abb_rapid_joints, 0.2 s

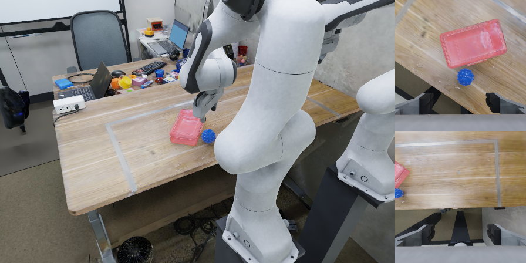R joints -1 -39 -1 -159 -1 120 46, 327 -262 315, 1 0 -100, -4 -100 0, 78. L joints -1 -3 -12 -154 -2 152 1, 405 160 161, 1 -1 -100, 55 -83 1, 78. Camera -352 624 727, 71 -39 -59, -48 -88 0
T_ROB_R: MoveAbsJ [-1.1,-39.4,-0.7,-159.0,-0.8,120.2,45.8], vmax, fine, tool0;
T_ROB_R: g_MoveTo 78.0;
T_ROB_L: MoveAbsJ [-0.6,-3.1,-11.9,-153.8,-2.3,151.5,0.8], vmax, fine, tool0;
T_ROB_L: g_MoveTo 78.0;

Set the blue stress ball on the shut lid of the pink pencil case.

T_ROB_L: MoveAbsJ [-0.6,5.4,-11.8,-150.4,2.1,155.5,-8.5], vmax, fine, tool0;
